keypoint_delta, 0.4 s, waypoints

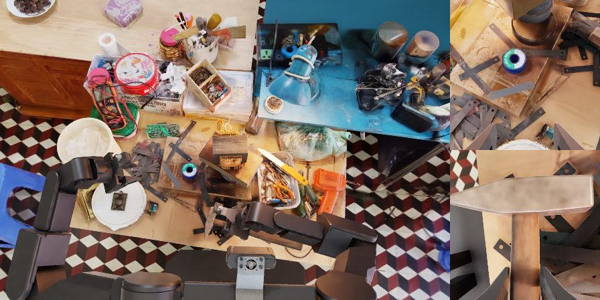R 17 1164 180, -48 87 -2, 27 17 95, 23. L -264 1015 311, 66 71 22, 32 -1 -95, 42. Camera 1267, 0 93 35, 100 -1 0

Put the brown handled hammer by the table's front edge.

R439516508506504516492497474 L500500500499500504502500496
